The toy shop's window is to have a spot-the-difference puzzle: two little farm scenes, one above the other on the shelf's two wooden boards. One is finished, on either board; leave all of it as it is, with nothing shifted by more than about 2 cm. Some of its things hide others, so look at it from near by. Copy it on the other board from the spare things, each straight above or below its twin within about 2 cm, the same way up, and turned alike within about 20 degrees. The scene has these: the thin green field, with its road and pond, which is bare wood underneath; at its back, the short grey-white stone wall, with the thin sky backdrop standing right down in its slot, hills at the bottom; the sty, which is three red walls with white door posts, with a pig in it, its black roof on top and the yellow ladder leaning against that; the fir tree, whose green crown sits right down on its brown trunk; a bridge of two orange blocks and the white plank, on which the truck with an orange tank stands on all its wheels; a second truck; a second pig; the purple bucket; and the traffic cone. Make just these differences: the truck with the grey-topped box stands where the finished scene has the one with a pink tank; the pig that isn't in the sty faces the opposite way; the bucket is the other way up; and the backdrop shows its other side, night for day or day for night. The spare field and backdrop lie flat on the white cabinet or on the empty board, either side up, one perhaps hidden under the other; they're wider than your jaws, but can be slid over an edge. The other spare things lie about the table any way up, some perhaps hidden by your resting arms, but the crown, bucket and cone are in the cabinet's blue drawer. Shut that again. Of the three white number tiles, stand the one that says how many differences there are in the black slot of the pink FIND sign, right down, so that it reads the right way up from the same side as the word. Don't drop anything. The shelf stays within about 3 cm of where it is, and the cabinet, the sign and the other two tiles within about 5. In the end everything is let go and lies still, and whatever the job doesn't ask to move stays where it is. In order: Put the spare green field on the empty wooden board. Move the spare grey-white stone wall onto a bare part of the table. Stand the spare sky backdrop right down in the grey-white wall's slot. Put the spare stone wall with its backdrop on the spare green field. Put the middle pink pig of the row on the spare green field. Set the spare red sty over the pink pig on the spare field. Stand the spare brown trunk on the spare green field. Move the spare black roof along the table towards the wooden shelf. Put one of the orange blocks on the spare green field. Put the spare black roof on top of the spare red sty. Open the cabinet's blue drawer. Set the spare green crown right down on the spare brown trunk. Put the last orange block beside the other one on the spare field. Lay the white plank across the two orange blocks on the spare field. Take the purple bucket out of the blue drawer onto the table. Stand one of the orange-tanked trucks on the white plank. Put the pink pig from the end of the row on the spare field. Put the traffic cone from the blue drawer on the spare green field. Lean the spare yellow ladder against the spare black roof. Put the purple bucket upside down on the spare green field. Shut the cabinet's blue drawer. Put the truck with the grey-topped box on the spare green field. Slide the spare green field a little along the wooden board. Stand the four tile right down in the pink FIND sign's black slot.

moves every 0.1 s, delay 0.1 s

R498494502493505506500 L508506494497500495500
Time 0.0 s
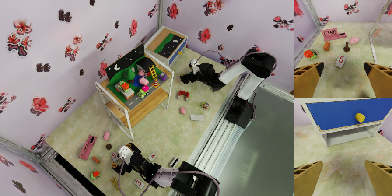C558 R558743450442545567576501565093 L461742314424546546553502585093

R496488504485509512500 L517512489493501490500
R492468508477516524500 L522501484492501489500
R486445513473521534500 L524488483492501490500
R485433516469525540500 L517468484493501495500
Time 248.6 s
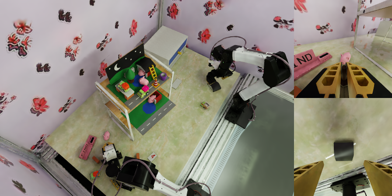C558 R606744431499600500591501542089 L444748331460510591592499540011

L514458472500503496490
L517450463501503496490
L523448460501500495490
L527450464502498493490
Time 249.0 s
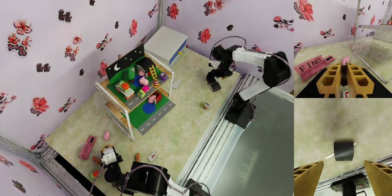C558 R606744431499600500591501542089 L445734323459509591591499541011

L533455479502497490490
L535460490502495487490
L537466500502493485490
L537471503502490484490
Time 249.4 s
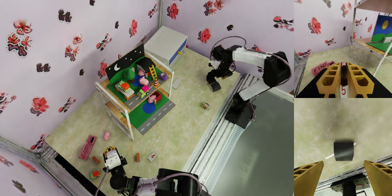C558 R606744431499600500591501542089 L453714316455506589589498545011

L540479509503489482490
L541485508503487481490
L541490504504485480490
L541494500504484480490
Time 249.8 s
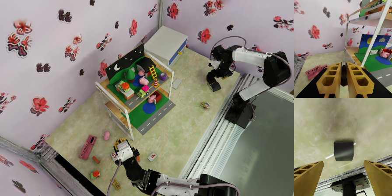C558 R606744431499600500591501542089 L467700322450504587586490550011

L541500495504483481490
L542505492504482481490
L542509491502483485490
L540510491499485489490
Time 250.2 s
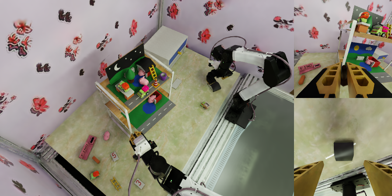C558 R606744431499600500591501542089 L484691325444501583581479555011

L532497505497491500490
L525482519496496510490
L512485535493500514490
L503485545491503518490
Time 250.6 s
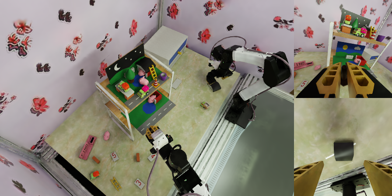C558 R606744431499600500591501542089 L499688331445501583581479554011

L495490549494504518490
L494492550497505517490
L492493545501504515490
L490489540505503513490
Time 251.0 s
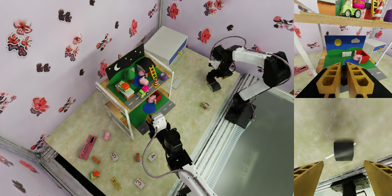C558 R606744431499600500591501542089 L498697349450512586586495551011

L489493532507502511490
L490500526506501508490
L494500517504501506490
L496498512503501505490
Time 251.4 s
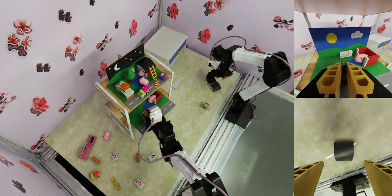C558 R606744431499600500591501542089 L494706360451514586587499549011

L496488507504500504490
L494487505504499503490
L495487502503499503490
L496487501503499503490
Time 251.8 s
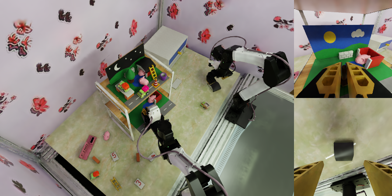C558 R606744431499600500591501542089 L493707362451512586587500549011

L496487500503499502490
L496487500503499502490
L497487500503499502490
L497487499503499503490
L497489499503499502490
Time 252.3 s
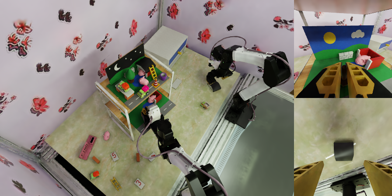C558 R606744431499600500591501542089 L493706363451512586587500549011

L497490499502499502490
L499491499
L499492499
L500495498
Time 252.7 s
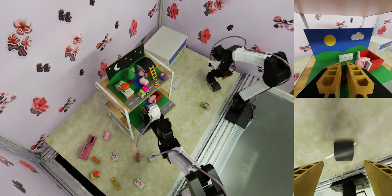C558 R606744431499600500591501542089 L493705363451510586587500549011

L500496498
L500496499
L500497499
hold
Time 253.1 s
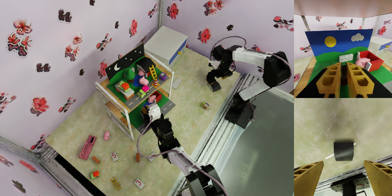C558 R606744431499600500591501542089 L493704363451509586587500550011

hold
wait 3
L498500503501500500490
L496499506
L492501512501500501490
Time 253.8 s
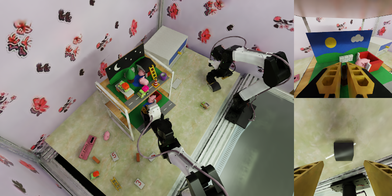C558 R606744431499600500591501542089 L493703363451508587587500550011

L489504518501500501490
L488513519
L489517517
L492515512498500499490
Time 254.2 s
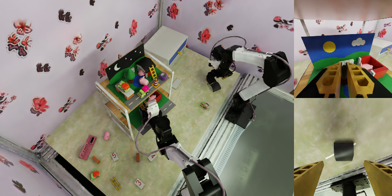C558 R606744431499600500591501542089 L490702367450506587587501550011

L494513508
L496510505
L496510504
L497511504
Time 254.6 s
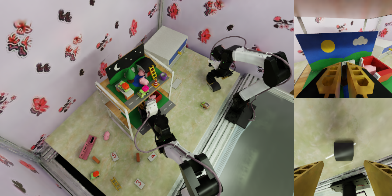C558 R606744431499600500591501542089 L489704369450505586587501550011

L497511504
L498511504497500499490
L498511504497500499490
L498510503
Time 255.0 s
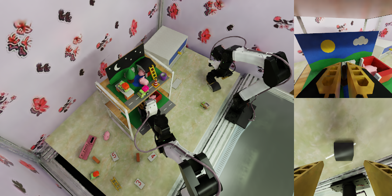C558 R606744431499600500591501542089 L489704369450506586587501550011

L499507501
L499504500
hold
hold
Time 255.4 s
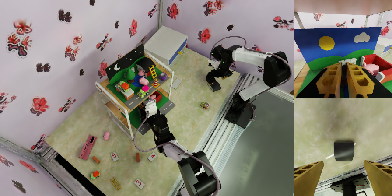C558 R606744431499600500591501542089 L488706370450507586586501550011

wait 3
L500501500
hold
L500502500
L500502500500500500521
L501502500500500500521
L501501500500500500518
hold
hold
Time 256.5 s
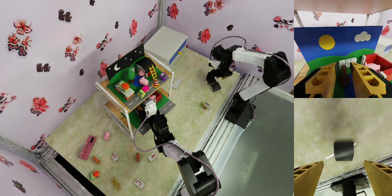C558 R606744431499600500591501542089 L488707370450508586586501550031

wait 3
L506505494498500499500
L511510488495500497500
L514508481495500496500
L516506474495499496500
L518504471494499495500
L519508471492499494500
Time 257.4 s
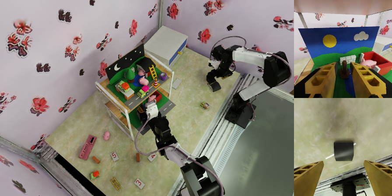C558 R606744431499600500591501542089 L490705365449509586586501551031

L518501474490500493500
L516495478488499492500
L517493476487498489500
L519491475486497487500
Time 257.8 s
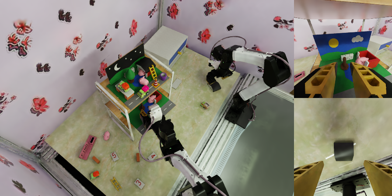C558 R606744431499600500591501542089 L494700358449513585586502551031

L522495469487493482506
L523503464487490477506
L526515461490482470509
L526523459492475465507
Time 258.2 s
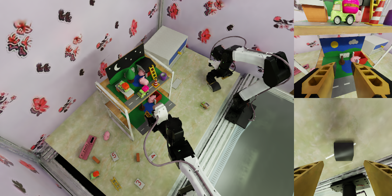C558 R606744431499600500591501542089 L501691352448524582584494554038

L529534464495468464510
L527539467498461466507
R498505503501500500500 L524544468501457474510
R497509507503500501500 L518546468502454482507
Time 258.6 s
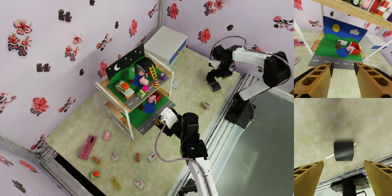C558 R605744431499600500591501542089 L514697347444543570564470570050

R496519507503500501500 L507548461501454494510
R498529505 L497546458500455504507
R502536497 L481552446491459513510
R505537493496500498500 L470556438483463519507
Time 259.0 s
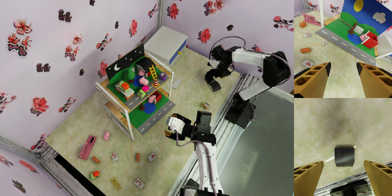C558 R604747434496600505591501542089 L520714342427552544531467589062

R505529492496500498500 L460551435478469521507
R505523492495500497500 L456547433475474521500
R504516493496500498500 L452539441479479519500
R505513492496500497500 L453534453483484517500
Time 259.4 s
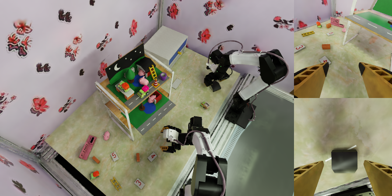C558 R604753433497600503591501542089 L511734329412547511505486599070

R505512491496500498500 L459524462488489515500
R506512490496500497500 L464515469491493514500
R506512490495500497500 L475503475492497511500
R506511489495500497500 L482497479491498510500
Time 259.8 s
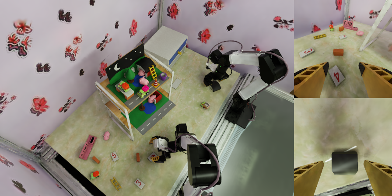C558 R604754434497600504591501542089 L499744319408539494491493599070

R506509491496500498500 L491496485491499506500
R504505494 L495499487491500504500
R502502497 L497500485491500503500
R500501500 L497499484490500503500
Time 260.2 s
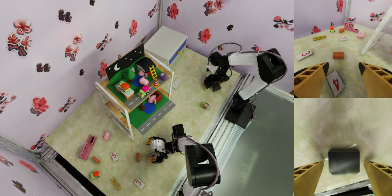C558 R605756431499600500591501541089 L496744320407537494490491599070

L498500482489499503500
L498500480489499503500
L499500480489499503500
L499500480489499503500
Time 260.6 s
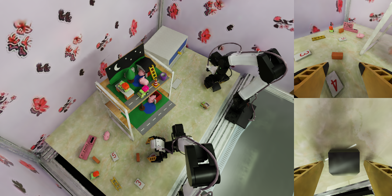C558 R605756431499600500591501542089 L495744320407537494490491599070

L499499482490499503500
L499498485491499503500
L499498489493500502500
L500499493495500501500
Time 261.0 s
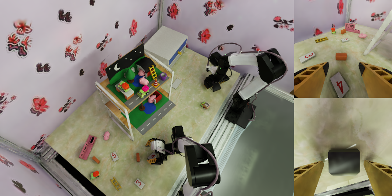C558 R605756431499600500591501542089 L495744317407535492490497599070

L500500496
hold
hold
hold
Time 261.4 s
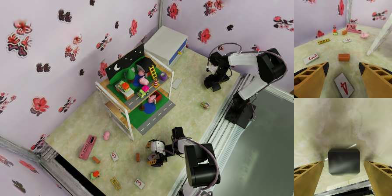C558 R605756431499600500591501542089 L495744315406534490490500599070

hold
R500500500500500500460
R500500500500500500460
R500500500500500500478
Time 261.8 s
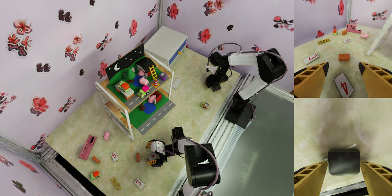C558 R605756431499600500591501542064 L495744315406534490490500599070

R500500500500500500491
R500499500500500500491
R500499500500500500491
R498491499498504499490
R496484498497509498490
R487478505497521498490
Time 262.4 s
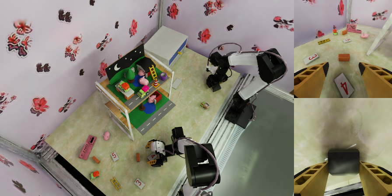C558 R605756431499600500591501541058 L495744315406534490490501599070

R479475513499533499490
R464479525501543502490
R455484534503549504490
R453492534502550504490
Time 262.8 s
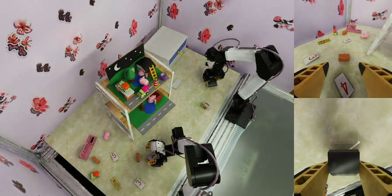C558 R598751437499600501599501515058 L495744315406534490490501599070

R454497532501548504490
R463502525501537503490
R470504521502527503490
R485510507500517501490
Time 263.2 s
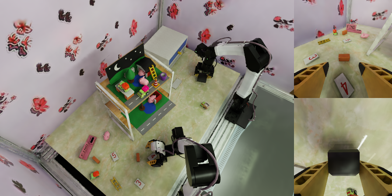C558 R586752446498600501597502475058 L495744315406534490490501599070

R496515497498510499490
R500512495498506498490
R501510494498504498490
R499504498
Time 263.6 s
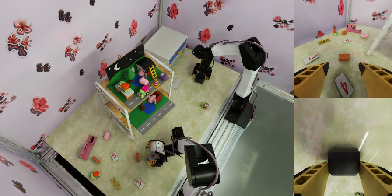C558 R585756446499600499594500466058 L495744315406534490490501599070

R498500503501502500490
R498500503
R498500502
R497500502
R497500502
R497500502
R497500502
R497500502
R498500502
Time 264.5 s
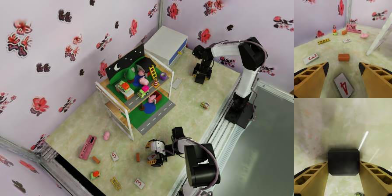C558 R585756446499600499593500464058 L495744315406534490490500599070

R498500502
R498500502
R499500502
R499500502
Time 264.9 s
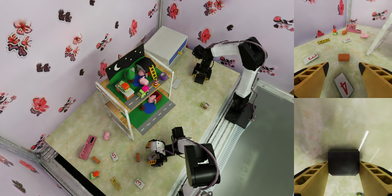C558 R585756446499600499593500463058 L495744315406534490490500599070

hold
hold
hold
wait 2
R500500500500499500528
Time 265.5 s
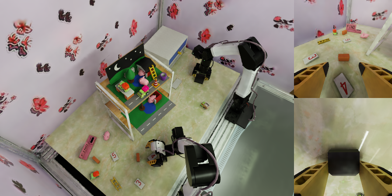C558 R585756446500600500593500463058 L495744315406534490490500599070

R500500500500499500528
R500499500500499500520
R501497499
R501497499
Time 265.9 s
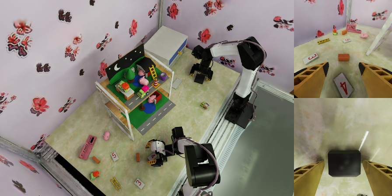C558 R584757447500600500593500463085 L495744315406534490490500599070

R501497499
R501497499
R501497499
R507490493499500498500
R513482487497501495500
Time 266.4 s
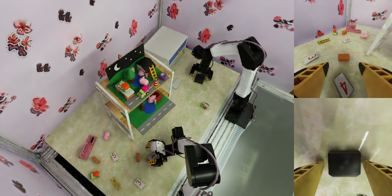C558 R584757447500600500593500464085 L495744315406534490490500599070

R513474487497501495500
R511468489498501495500
R511465493503504493500 L498501503
R513465494506507490500 L495503506501501500500
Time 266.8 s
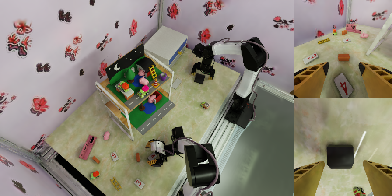C558 R586751445503600499593497464085 L495744315406534490490500599070

R520471490515510482500 L490505506
R526477488522513475500 L487508504501502500500
R522486493531512474500 L485511500
R518494501537512474500 L485514497499502500500
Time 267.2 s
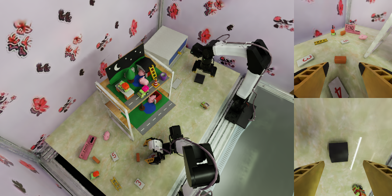C558 R587742443516597515591491461085 L492745317406534491490497599070

R517496506542510477500 L484513498
R513494510546507479500 L484514499
R508496509547503483500 L486516496498501500500
R502496508548499486500 L488516495
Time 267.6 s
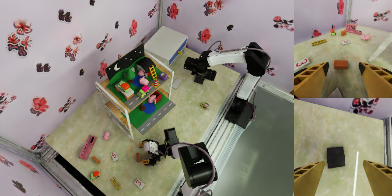C558 R588741442537580548588487455085 L486747316406534491489497599070

R498497504546494491500 L492514494497501500500
R495498499544490493500 L495513492497500499500
R495499497533490496500 L498510493497501499500
R493499496523491498500 L500509494
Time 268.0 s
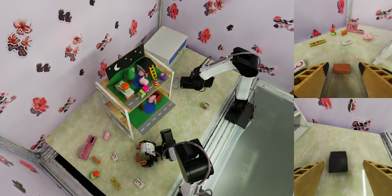C558 R585743440538551577591493460085 L483750315406533490489498599070

R495498501514496501500 L502508494
R497500503508499502500 L502508494
R501502503505500500500 L503509493
R502501503504500500500 L503509493
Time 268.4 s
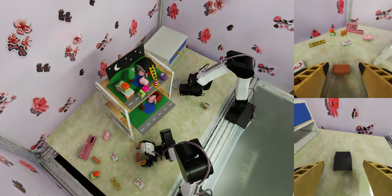C558 R582743439533541585593499464085 L483750315406533490489499599071

R503501503504500499500 L502507494
R504500502503500498500 L501504497
R505500502503500498500
R505500502503500497500
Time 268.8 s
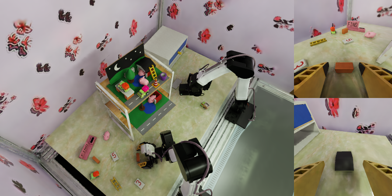C558 R581743439532541585593501465085 L483752314406534490490501599071

R505501502503500497500
R505501501
R505501500
R504500500
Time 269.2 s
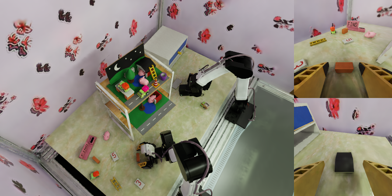C558 R582743440532539586594501465085 L483752314406534490490500599071

R503500500
hold
hold
hold
L500500499500500500460
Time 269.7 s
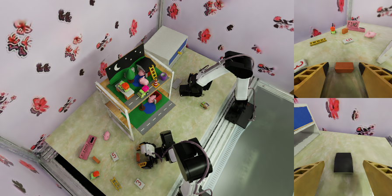C558 R582743440532538587594501465085 L483752314406534490490501599071

L500500499500500500460
L500500500500500500479
L500499501500500500493
L500499501500500500493
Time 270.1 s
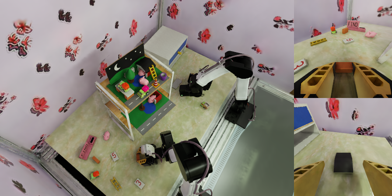C558 R582743440532538587594500465085 L483752314406534490490501599038

L500499501500500500493
L501491505
L502482509500501499490
L506471509501501501490
L511462509503501502504
L523459512504504503500
L533458515504507503490
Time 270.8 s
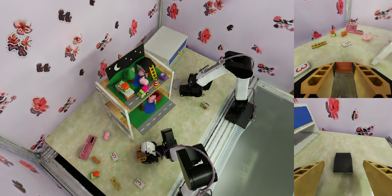C558 R583743440533538587594500465085 L485745316407535492491500600038

L542455516504510503490
L545451513504512502490
L546448509501517500504
L545447505499521498500
